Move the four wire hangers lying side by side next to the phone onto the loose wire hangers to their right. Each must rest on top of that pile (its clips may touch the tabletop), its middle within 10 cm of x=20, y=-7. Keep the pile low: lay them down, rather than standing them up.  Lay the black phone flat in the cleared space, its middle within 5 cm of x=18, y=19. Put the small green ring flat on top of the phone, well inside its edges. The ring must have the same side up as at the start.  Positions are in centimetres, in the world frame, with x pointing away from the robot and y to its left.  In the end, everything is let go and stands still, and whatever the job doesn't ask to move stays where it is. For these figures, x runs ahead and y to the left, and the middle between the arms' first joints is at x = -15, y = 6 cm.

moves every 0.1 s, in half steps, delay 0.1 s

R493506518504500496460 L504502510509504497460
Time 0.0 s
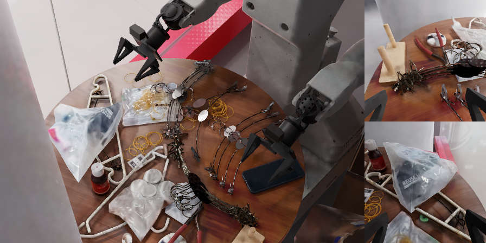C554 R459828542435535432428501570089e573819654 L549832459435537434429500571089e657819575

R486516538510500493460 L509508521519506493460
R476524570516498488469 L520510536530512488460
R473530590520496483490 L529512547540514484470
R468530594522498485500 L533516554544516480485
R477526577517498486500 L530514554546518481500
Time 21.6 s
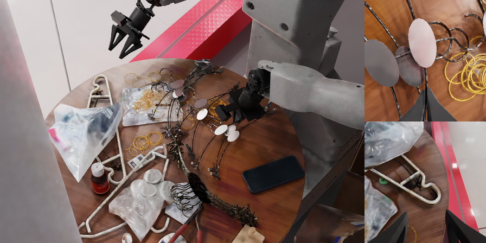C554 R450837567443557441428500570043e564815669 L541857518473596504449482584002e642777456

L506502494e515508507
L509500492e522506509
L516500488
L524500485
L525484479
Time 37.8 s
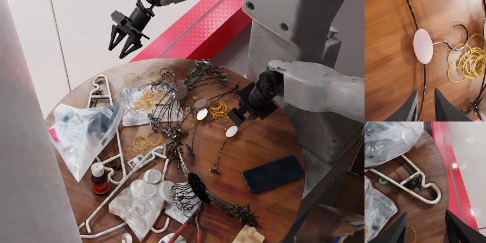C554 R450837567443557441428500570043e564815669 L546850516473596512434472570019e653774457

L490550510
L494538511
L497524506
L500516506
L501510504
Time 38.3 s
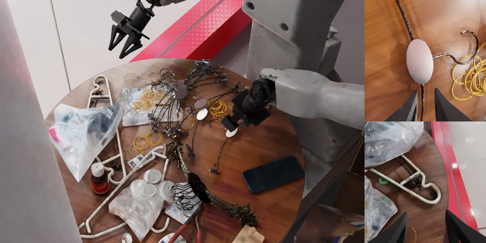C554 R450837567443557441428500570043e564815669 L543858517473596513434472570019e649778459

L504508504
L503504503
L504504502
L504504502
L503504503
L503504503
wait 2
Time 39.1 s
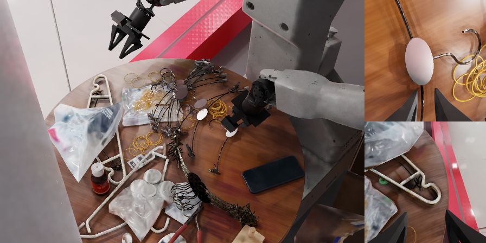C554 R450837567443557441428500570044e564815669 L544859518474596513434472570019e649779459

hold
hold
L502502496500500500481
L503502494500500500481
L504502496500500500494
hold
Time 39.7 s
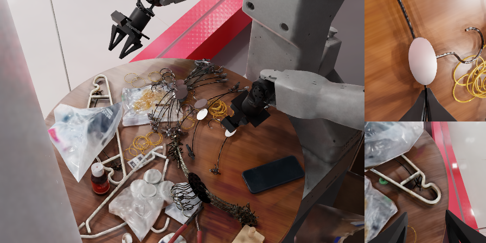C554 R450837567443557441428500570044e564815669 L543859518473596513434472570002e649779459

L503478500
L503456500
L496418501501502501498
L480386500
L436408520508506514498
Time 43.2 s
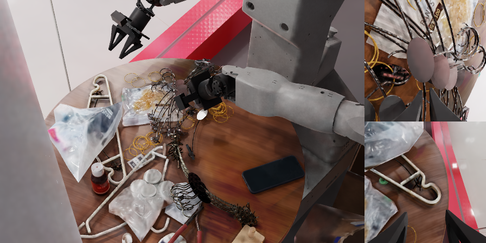C554 R450837567443557441428500570044e564815669 L508853540455579541459440569014e625792465

L501504499
L503504497
L500502497
hold
L513482488
L526460475
L551438446493500498500
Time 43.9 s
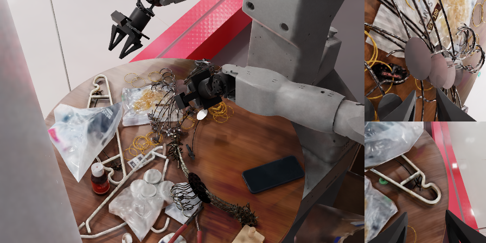C554 R450837567443557441428500570044e564815669 L509852539456580541458441569023e627790464

L565426424487502498500
L580442404480504497500e594436468
L589464393473504495500e601438478
L598482398472504494500
L608488402472506491500
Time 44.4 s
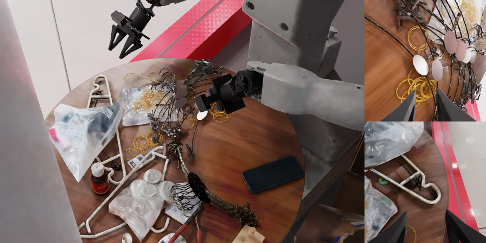C554 R450837567443557441428500570044e564815669 L525839518459587528459455579023e645777457

L603480396469508491500
L599472386468506492500
L600474385468506492500e602416508
L604476386468506492500e604418516
L606480388468506492500e601418525
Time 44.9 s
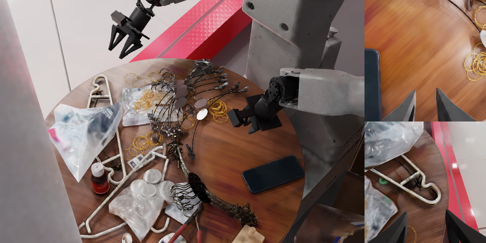C554 R450837567443557441428500570044e564815669 L549835493467594506462480590023e666760456

L606484388468506492500e598420530
L577516415478504494500e563452523
L548546446487500495500e528486515
L519554491
L501544513
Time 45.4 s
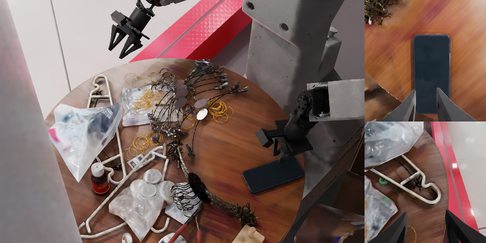C554 R450837567443557441428500570044e564815669 L566838472471595487464502593023e681748460

L493520513
L494506511
L497498508
L497498508
L498500507
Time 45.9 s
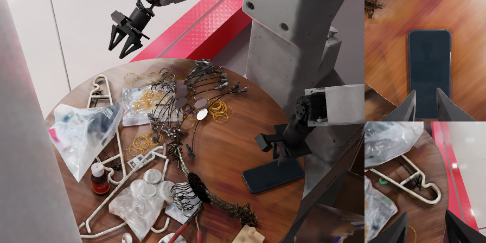C554 R450837567443557441428500570044e564815669 L566842473472595488464501593023e680751460

L498500504
hold
hold
hold
L499508501500500500540
L499518501500500500540
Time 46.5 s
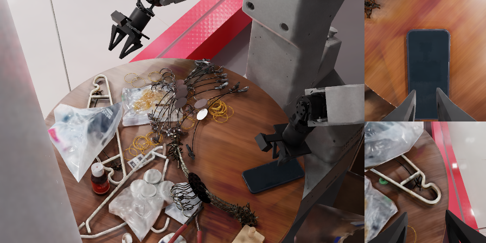C554 R450837567443557441428500570044e564815669 L566842474471595489464500593030e680751460

L498534504500500500540
L497548506500500500533
L500554508501500499521
L500550508501500499508
L498542504
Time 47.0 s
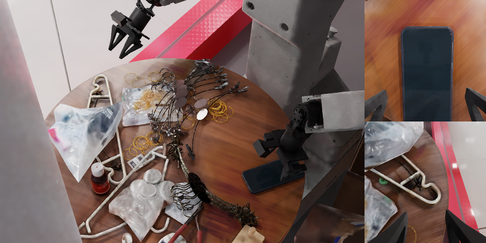C554 R450837567443557441428500570044e564815669 L565851474471595489464500593088e678755460

L500536503
L500530503
L500524503
L500518503
L500512503
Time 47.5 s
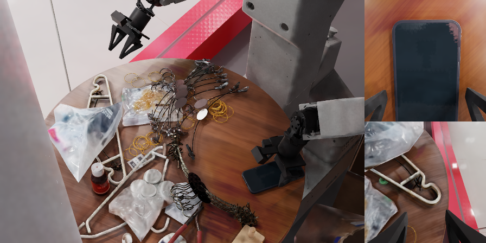C554 R450837567443557441428500570044e564815669 L565858474471595489464500593089e676758460

L501508501
hold
hold
hold
L500502500500500500477
L500502500500500500477
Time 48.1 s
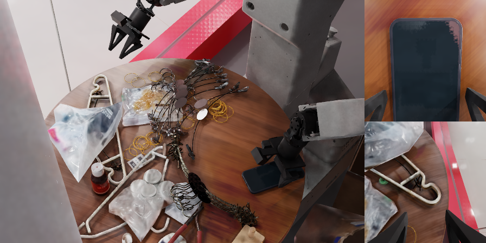C554 R450837567443557441428500570044e564815669 L565859474471595489464500593083e675759460

L500502500500500500488
L500502500500500500493
L500484500500500500493
L500466500500500500493
L485444517
L468424533499502501490
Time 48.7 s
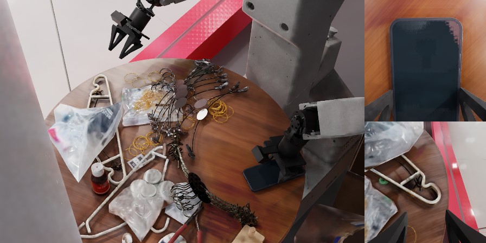C554 R450837567443557441428500570044e564815669 L566858476472596490463500593074e675759460

L438452565497506503490
L420490596500508503490
L421510606503508503490
L433512603506506503490e426578507
L453506570
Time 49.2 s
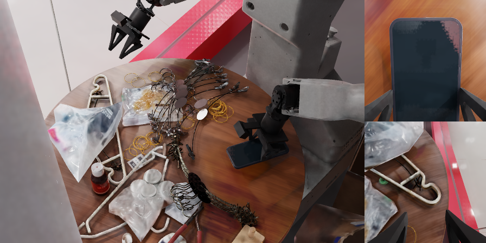C554 R450837567443557441428500570044e564815669 L553852492472595489467502594073e665768459

L467504543501504501490
L487500512
L492494500
L497494494
L497496494
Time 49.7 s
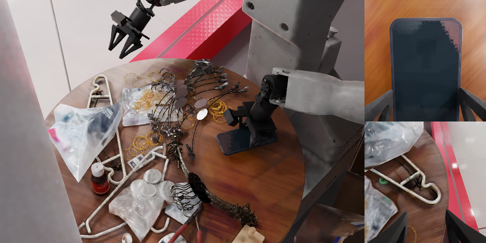C554 R450837567443557441428500570044e564815669 L548854501472595491468500595073e657776460

L497494494
L497494494
L497494494
L497494497
L497496497
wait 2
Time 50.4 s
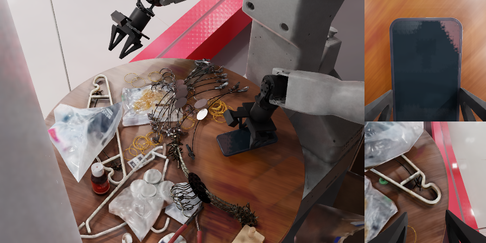C554 R450837567443557441428500570044e564815669 L547853501471595490468500595073e657776460

hold
L500506500
L500510500
L500520500
L503530503
L504532504
L503528509
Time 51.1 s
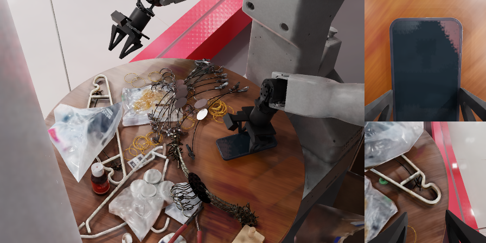C554 R450837567443557441428500570044e564815669 L547856498471595489468502595073e657776460

L503520511
L500514508
L501510507
L501508507
L504506507
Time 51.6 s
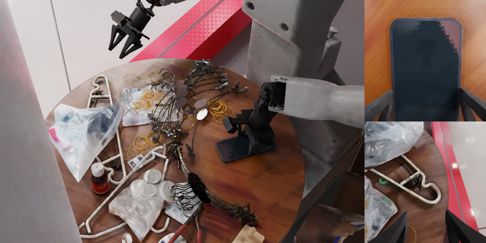C554 R450837567443557441428500570044e564815669 L547859499471595489468502595073e657777461

L504506507
L504506507
L504506507
L503506506
L503504506
L501502504
hold
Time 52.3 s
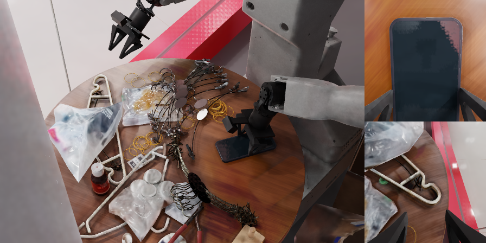C554 R450837567443557441428500570044e564815668 L547859499471595489468501595073e657777461

hold
R512504480500502497489 L501502501500500500517
R524510461503506494489 L501500501500500500517
R546518420507510490493 L501478501500500500513
R556518394509514489500 L499454499
R554522382505514487500 L513420482
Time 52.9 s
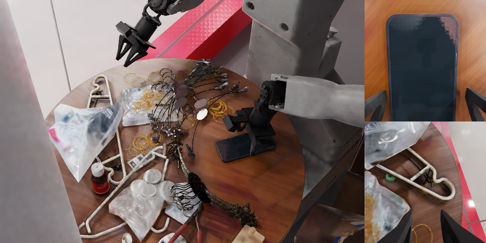C554 R457841558442563448432499573032e567818660 L548858501472595491468500595089e658776461

R539532391504516490500e519528387 L526396455
R509548431504510493500e492520433 L558412419
R487548457 L583442401
R472536491 L603458393e619376514
R482528495 L616456384e627366528
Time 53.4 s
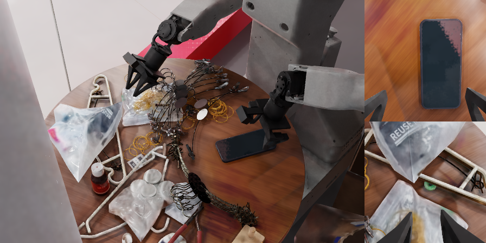C554 R462848538443567453438502578032e569824641 L556841492470595492469498595089e670762459

R492514494e476504509 L609450385e619370535
R497508497e474502516 L607450389e611374543
R497504500 L591458404e591396540
R496504501 L575464420e571416537
R500504500 L546476447e543448525
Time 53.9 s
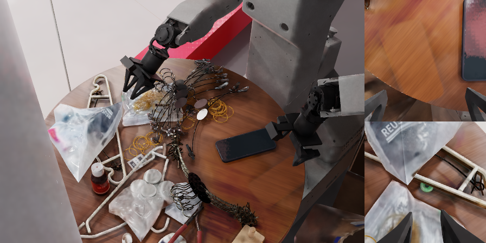C554 R460850538442567454438500578032e565824643 L574835476470595492469498595089e688743464

R500504500 L518486472
R499504499e491500505 L497496497
L497498503
hold
hold
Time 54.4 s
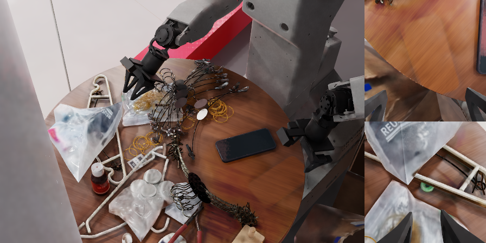C554 R460851538442568454438501578032e564825643 L578832470471595489468501595089e693737466

hold
R493508496
R486514491
R482520487
R481518485
R483516485e469504499
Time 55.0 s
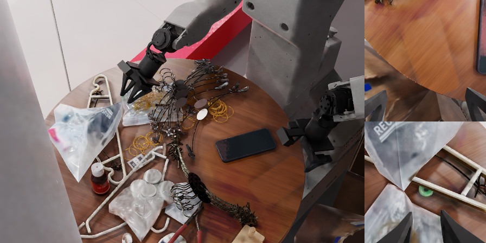C554 R458854536442568454438500579032e562825642 L578832470471595489468501595089e693737466

R486512488e469504502
R487506495
R492508497
R494510494
R492512494
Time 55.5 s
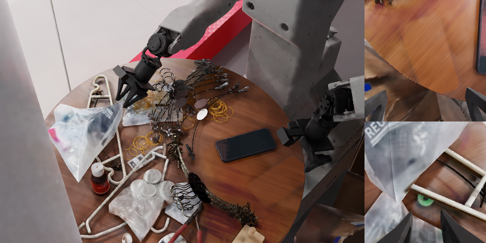C554 R455857534442567454438500578032e557826641 L578832470471595489468501595089e693737466

R494506494e476502507
R496504496e474500511
R493504498
R491504503
hold
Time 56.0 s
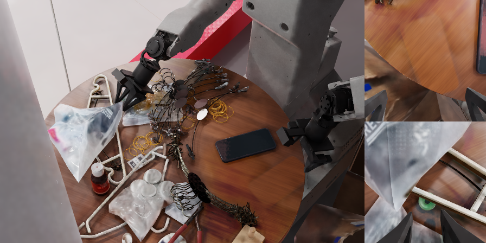C554 R454858533442568454438500578032e553826642 L578832470471595489468501595089e693737466

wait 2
R497500497
R494502494
R489502491
R487502490
R487502490
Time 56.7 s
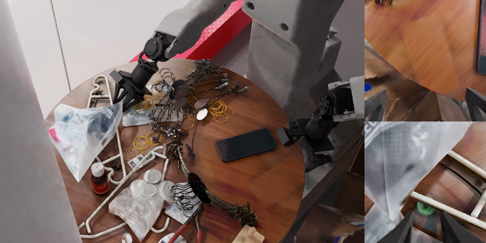C554 R452859532442568454438500578032e552826641 L578832470471595489468501595089e693737466

R493502493e476500504
R494504494e473500509
R490506496
R490506501
R496504501
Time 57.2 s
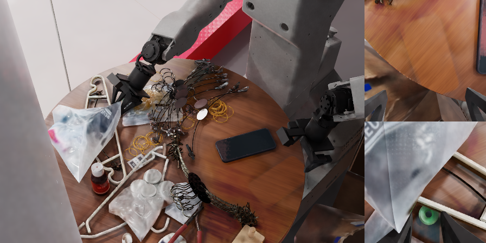C554 R451860530443568454438501578032e548827641 L578832470471595489468501595089e693737466

hold
Re489500505
Re489500505
hold
hold
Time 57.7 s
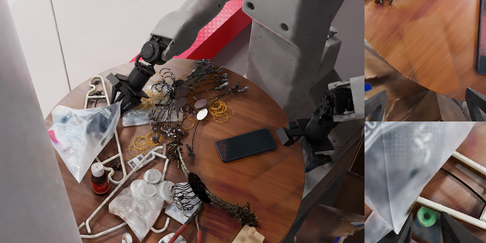C554 R450860530442567454438501578032e547827642 L578832470471595489468501595089e693737466

hold
hold
R500502500501502499483
R501502499501502499483
R501500499500500500492
R501500499500500500495e493500504
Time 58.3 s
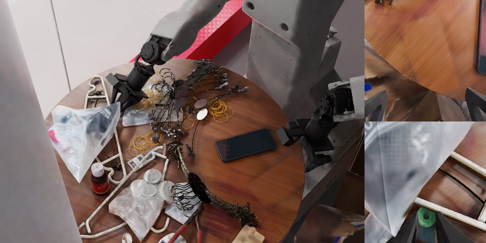C554 R450860530442568455439500579021e546827642 L578832470471595489468501595089e693737466

R506498503500500500495
R511496506500500500495
R519466520500500500505
R530444535e512490544
R539418540499498501500e510484557
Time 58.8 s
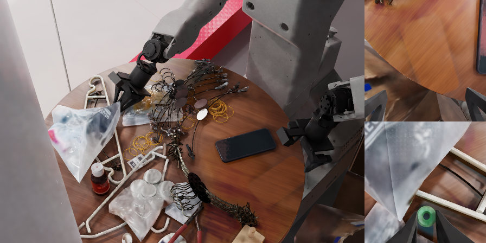C554 R453858532443569455439500579021e547826645 L578832470471595489468501595089e693737466

R540410539500494503500
R566414511499476501500
R592422481499458501500
R607436461499448501500e408466580
R597444463500448503500e384464570
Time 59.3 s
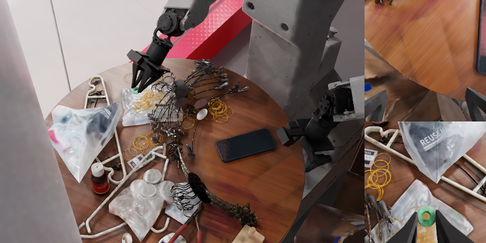C554 R470840534453568444424502565021e544821658 L578832470471595489468501595089e693737466

R604458456500442503500e367460558
R619456445498434504500e355458539
R630466442498432504500e348456521
R633474442498430504500e346456501
R631478441498430504500e348460477
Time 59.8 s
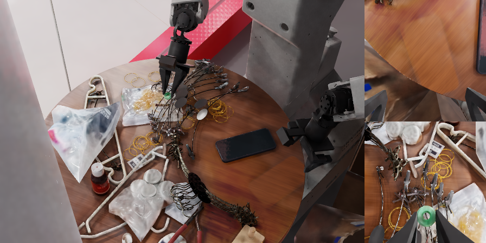C554 R494835524480569430404502529021e521815667 L578832470471595489468501595089e693737466

R626480441498432504500e358466453
R630492436496432504500e373476431
R643506430496428504500e386484407
R653536428498432504500e408496392
R657558424498434504500e428506378
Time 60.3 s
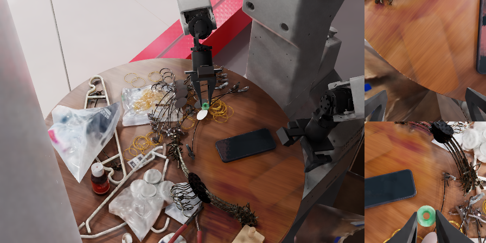C554 R520834513511568427401502487021e499811659 L578832470471595489468501595089e693737466

R649570427498444504500e452514380
R637576429497454503500e474520386
R606566443497466503500e486518408
R567546458497480503500e496514432
R519510474497496503500
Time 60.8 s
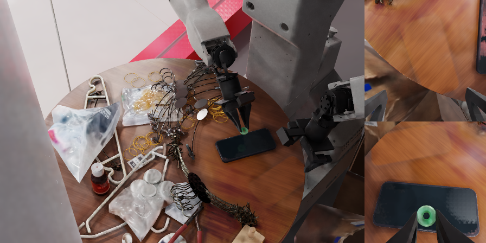C554 R547848503533568435410502457021e493813641 L578832470471595489468501595089e693737466

R493496487
R493498496
R496500498
R497498497
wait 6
R499510499
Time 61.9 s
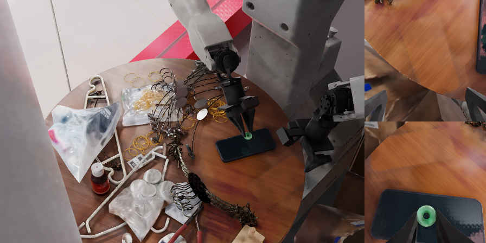C554 R548849500533568434410500456021e493814638 L578832470471595489468501595089e693737466

R499518499
R497532497
R500540497
R501536499
R504526502e493496496
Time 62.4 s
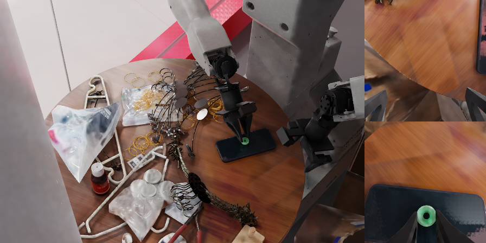C554 R546855500531568434410499457021e493814638 L578832470471595489468501595089e693737466

R506514500e489494494
R501508499
R493502496
R497502500
hold
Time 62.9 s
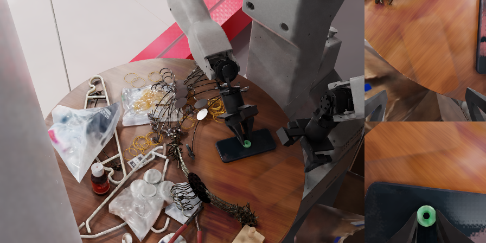C554 R548858499532568434410500456021e492814637 L578832470471595489468501595089e693737466

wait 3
R499502501500500500525
R497502500500500500525
R501502501501498499516
hold
R504500502
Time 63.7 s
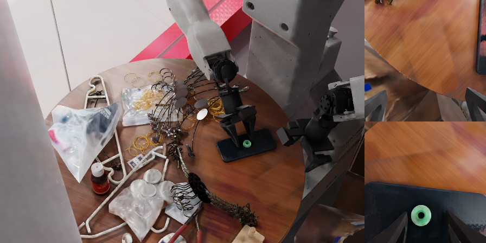C554 R547858499532567433410500456044e492814637 L578832470471595489468501595089e693737466

hold
hold
hold
hold
R497486506
R496474510
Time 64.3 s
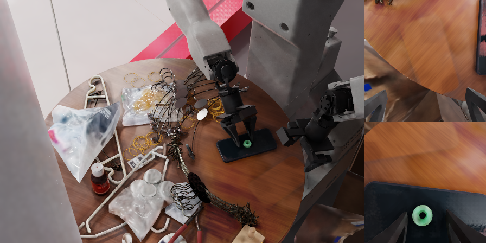C554 R547858499533567434410500456044e491813637 L578832470471595489468501595089e693737466

R481444524
R474414531
R455400543
R442404552
R444420548
